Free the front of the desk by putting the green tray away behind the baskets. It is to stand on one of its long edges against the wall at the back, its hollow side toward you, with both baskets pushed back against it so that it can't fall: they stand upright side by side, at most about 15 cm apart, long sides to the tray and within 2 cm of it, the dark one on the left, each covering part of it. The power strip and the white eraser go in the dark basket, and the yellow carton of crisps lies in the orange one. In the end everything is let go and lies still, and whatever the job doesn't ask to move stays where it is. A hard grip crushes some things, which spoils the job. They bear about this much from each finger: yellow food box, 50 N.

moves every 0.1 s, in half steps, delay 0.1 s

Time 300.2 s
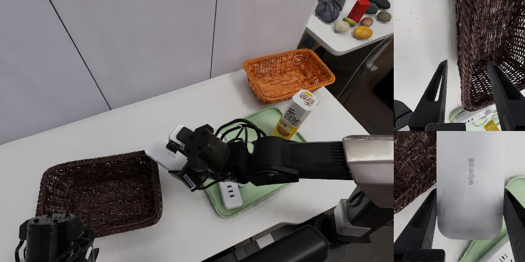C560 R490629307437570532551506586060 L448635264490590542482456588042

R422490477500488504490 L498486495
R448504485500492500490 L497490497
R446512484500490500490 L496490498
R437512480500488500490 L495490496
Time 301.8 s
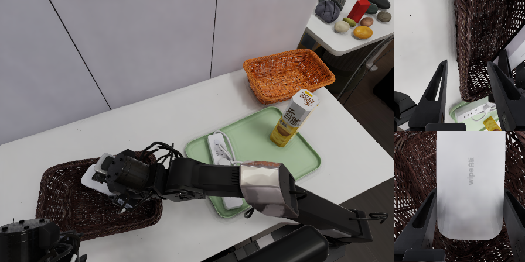C560 R450644295429568518531507595060 L445627260489590543482456588042

R483548494499496497490 L495488496
R485544493 L495488496
R489534495 L497492497
R491530496 L497494497
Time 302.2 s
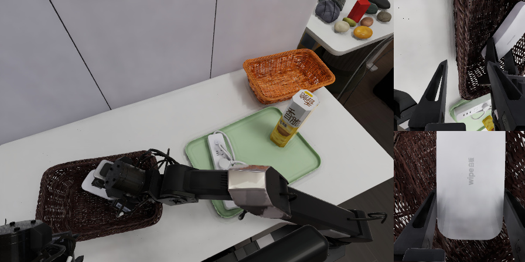C560 R448650295430569517531507595060 L444626260489590543482456588042

R491526496499496497490 L497492497
R491522496 L497492497
R493522497 L497494497
R495524497 L497494497
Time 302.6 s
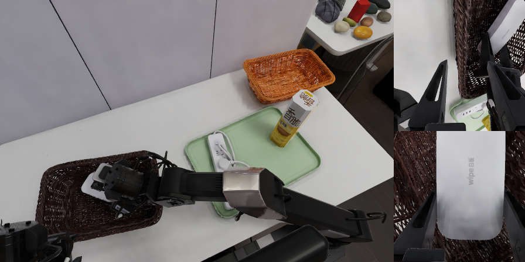C560 R447653294430569516530507595060 L444625259489590543482456588042

R493522497 L499492497
R493520497 L499494497
R495514497 L499496497
R496510498
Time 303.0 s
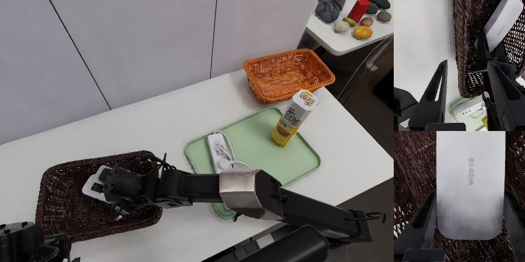C560 R446656294430570516529507595060 L444624259489590543482456588042

R496504498
R499504497
R499504497
hold
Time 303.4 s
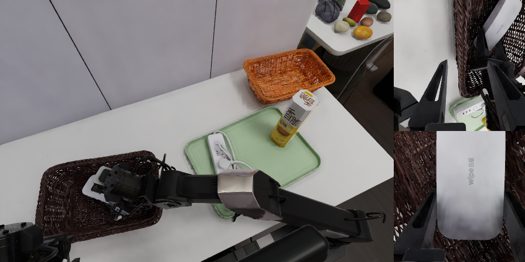C560 R446657294430570516529507595060 L444624259490590543482456588042

hold
hold
R500502500501500498517 L500500500500500500540
R500500500501500498517 L500500500500500500540
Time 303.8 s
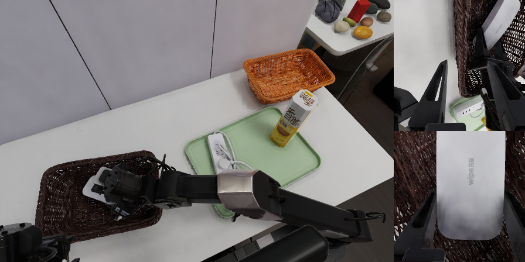C560 R445656294430570516529507595063 L444624259490590543482456588055

R500500500500500500513 L500500500501500498534
R502506501 L500500500500500500516
R502504501 L499500502500500500506
hold
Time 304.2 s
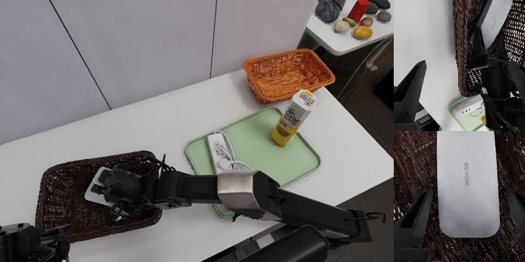C560 R445657294430570516529507595076 L444624259490590543482456588089

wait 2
R514472502 L512498508498506504500
R529446504 L526498514499514506500
R537424506502502501500 L536498519500518509500
R523436506 L525500514499512506500
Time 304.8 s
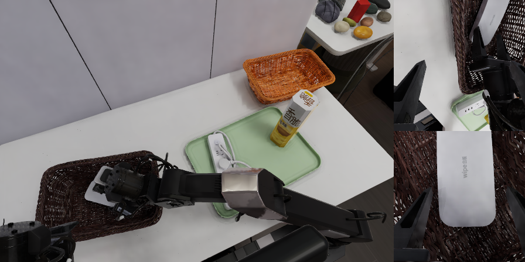C560 R449651294432571516529507596076 L447623260489589544489455589089

R529444518503502503500 L525500514499512506500
R541452530504504502500 L527498517498514508500
R550446539506506501500 L535498520498518508500
R534448531505506504500 L526500516498512504500
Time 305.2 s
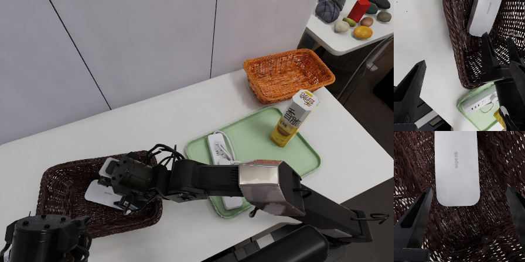C560 R456644297432571518530504595076 L452622263489588545499454589089

R533444528504506506500 L526502516497512505500
R542446533505506503500 L529502518498514508500
R551444541506506501500 L536502521498518508500
R537454530503504503500 L526502516499512506500
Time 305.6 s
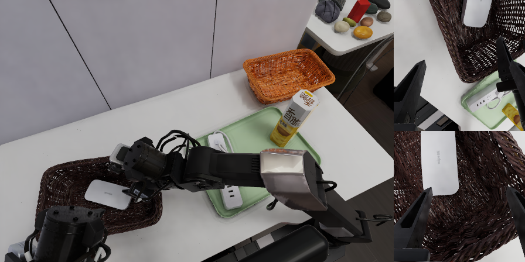C560 R463635303432570522532502595076 L457622266489588546510455589089

R540456527503506503500 L527502519499512506500
R550454530505506503500 L532504521498514508500
R556450537505506503500 L538506526498516510500
R540454527505506504500 L527506519497512505500
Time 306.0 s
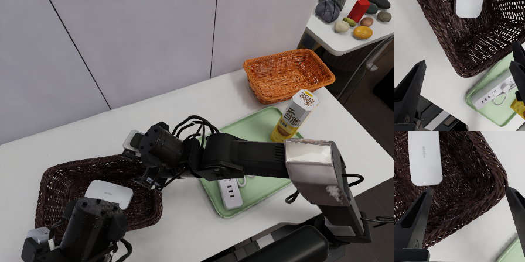C560 R471628308432569526535500594076 L462622270488588547519456587089

R546458524505506504500 L530506520497512505500
R558464522505506503500 L535506525498514508500
R569460527505506503500 L542508533498518510500
R549460523504506506500 L529510522497512505500
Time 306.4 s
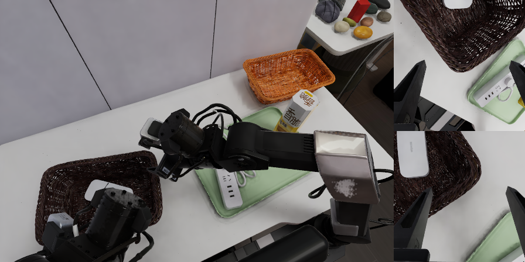C560 R481623312433568530538497593076 L468623274489587547530457586089

R552464515506506507500 L532510526497512505500
R563472511506506505500 L537510530498516508500
R579476514505506504500 L544512538498518508500
R556470512504506506500 L532512526497512505500
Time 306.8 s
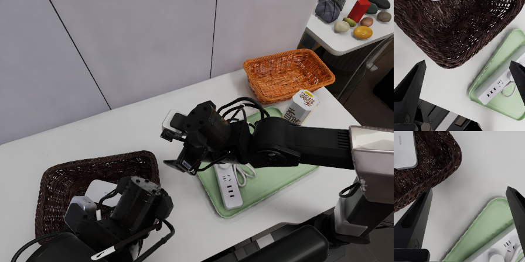C560 R491619314433566534541495591076 L474624279490587548539459582089

R558472509506506507500 L532512526497512505500
R566480504506506507500 L536512532498514508500
R583486505506508507500 L544516538498516508500
R559480505506506507500 L533516528497512507500
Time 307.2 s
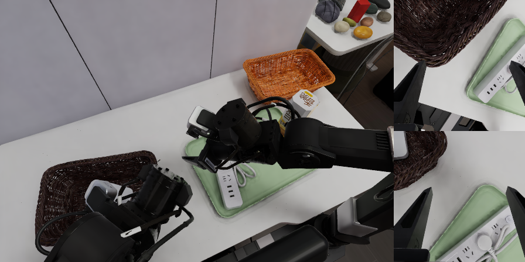C560 R503617315432563538544494590076 L481625285491587548548461579089

R559480505506504507500 L532516526497510507500
R568484505506506507500 L537514530498514508500
R584490503504508506500 L545518536498518508500
R559484501504504506500 L532516526497512505500
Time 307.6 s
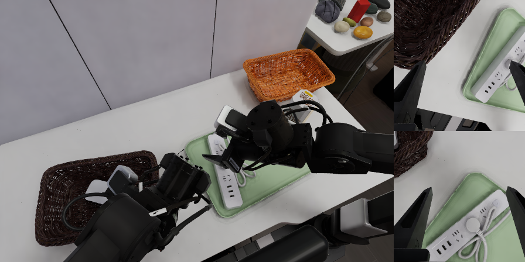C560 R515616316432560542547493588076 L487627290491587549557464574089

R558482503506504507500 L530516525499510506500
R567486502506506507500 L536516527498514508500
R583490501506508507500 L544520533498516510500
R557486500505504509500 L531518523498510508500
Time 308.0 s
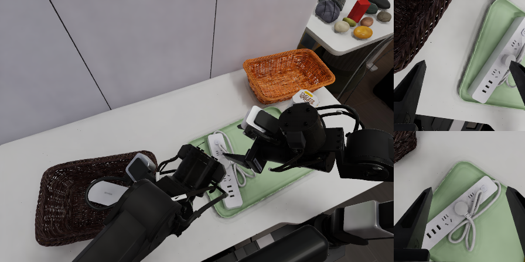C560 R527615316432557546550491586076 L493628296492586550564466569089

R557484500503504508500 L530522520498512508500
R567486502506506507500 L533520524499516511500
R582490503506508507500 L538518528499516511500
R560490499504506506500 L528518520499510506500
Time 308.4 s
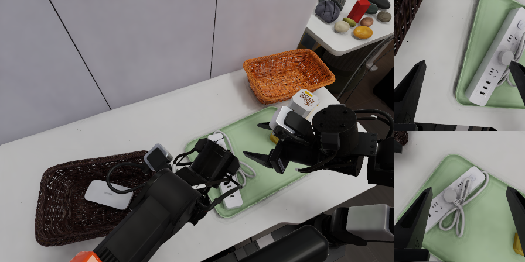C560 R538613316431553549553490585076 L499631300492586551572470562089

R559492501504506506500 L527520517498510508500
R569496503506506507500 L531520519499514511500
R583500507506510507500 L538522522499516511500
R560494503506508507500 L526522514498510508500
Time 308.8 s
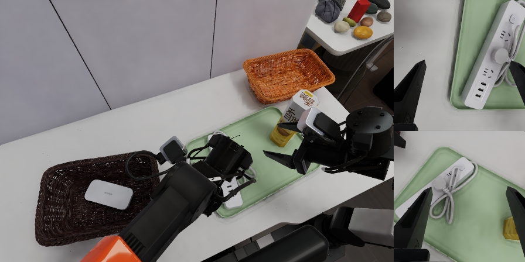C560 R550613317431550552555490583076 L504633304491585552579474556089

R558500507505510509500 L525520514500510509500
R566510510505510509500 L527520517501514512500
R582516518505516509500 L536522519501516512500
R556506512506514507500 L524520511499510506500
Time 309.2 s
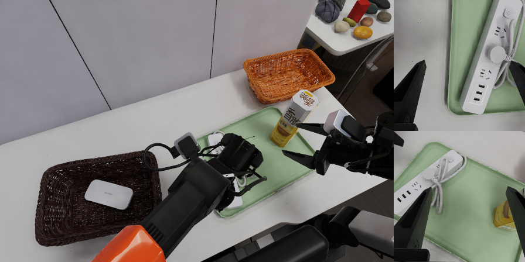C560 R561615318429545555558492581076 L509636307490584554585479549089

R554516521505518509500 L525522512501512507500
R554528521504512511500 L532522517503516512500
R562534528500520509500 L533522515501514512500
R556538532502522510500 L535530516501516512500
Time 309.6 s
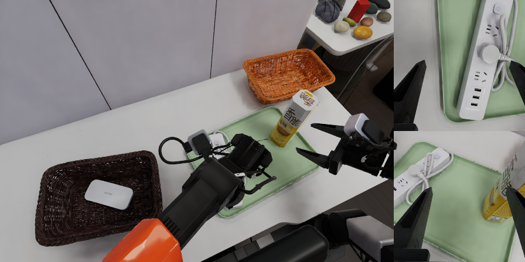C560 R571618321432539562565493576076 L514638310490582556590483541089

R551542532503518512500 L534530518502518514500
R539540525498514508500 L528524511502514510500
R536534523497512507500 L526522510501512507500
R528528520499508506500 L524518511500510509500
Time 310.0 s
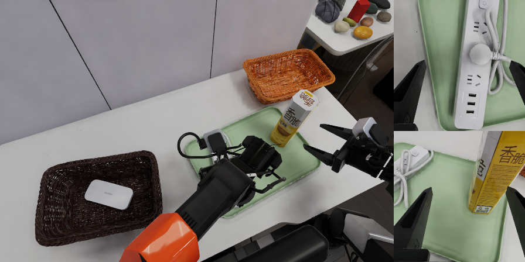C560 R578624326434533568570495571076 L519642312490581558594489531089

R530530520497512507500 L524516511500510509500
R520524514497508505500 L519518507501508507500
R516520509500506504500 L514516504500506504500
R514516508500504504500 L514510504500506504500
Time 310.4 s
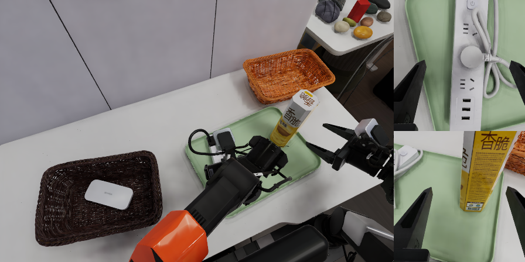C560 R582628329437530571574496567076 L522644314490580560596492526089

R514516508497504505500 L511512505500506504500
R514514508498504504500 L512512503500506504500
R512514508498504504500 L512510503500504504500
R512514508 L512510503500504504500
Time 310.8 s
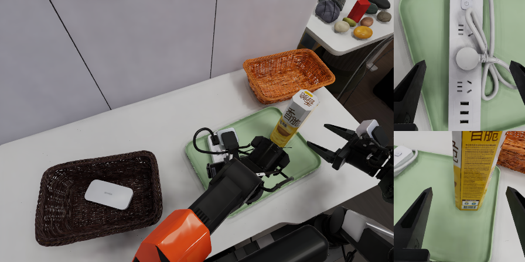C560 R584630330438529573576498565076 L524645316490579560597494523089

R511512505498504504500 L510512502500506504500
R507508503 L506510501
R502504501 L503504499
L503502499
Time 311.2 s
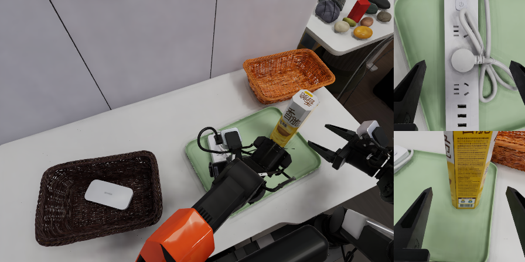C560 R585631331438529573576499564076 L525646316491579561598495521089

L503504499
L503504497
L501504498
hold
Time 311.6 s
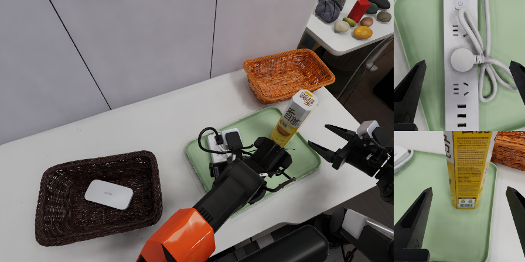C560 R585632331438529573577500564076 L525646316490579561598496521089

hold
hold
hold
R482508520500500500518 L499516513
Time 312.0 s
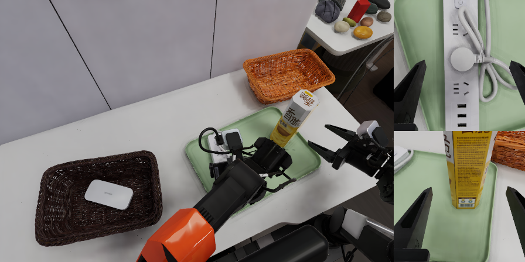C560 R585632331438529573577500564076 L525646316490579561598496521089

R466516541500500500518 L496536527
R451522544502494501510 L494546532
R456526539497494501500 L488548532
R469524523496494500500 L491534520
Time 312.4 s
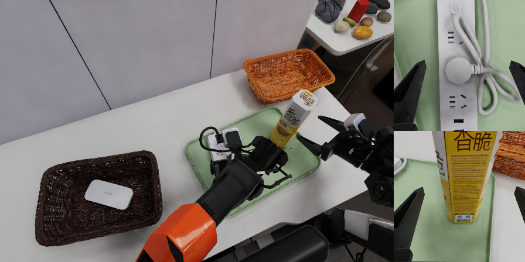C560 R579633339440527575578499563094 L525652321491578562598496520089

R476520520496496500500 L492528516
R479516521 L494526517
R479514521 L494526517
R484512515 L494522513
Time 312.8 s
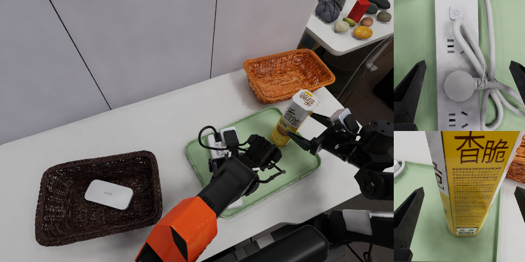C560 R575635343439527574577499564094 L525656324490578562598496520089

R488512512 L495518511
R491508511 L495514511
R491508511 L495514511
R490508513 L495516511
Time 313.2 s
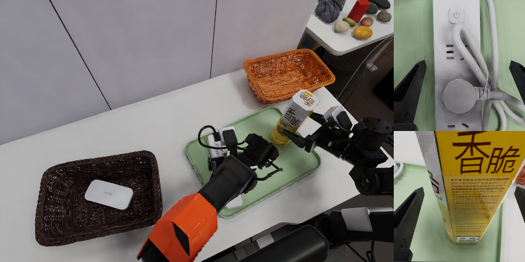C560 R573637346438528574577500564094 L525658325490578562598496520089

R488506512 L495516511
R489506510 L493514510
R493504506 L495508506
R497502503 L496506505
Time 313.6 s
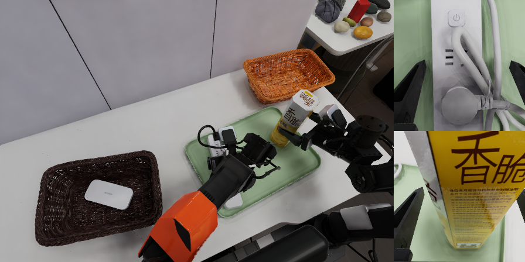C560 R572638347438528573577500564094 L524660327490578562598496520089

L497504503
L497504503
L497504503
L497504503
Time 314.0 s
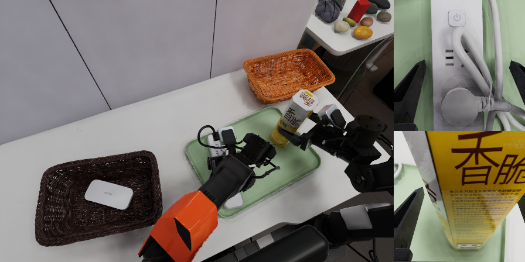C560 R572638347438528573577500564094 L524661327490578561598497520089

L497502503
hold
hold
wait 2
R500500500500500500460 L500500500500498500460
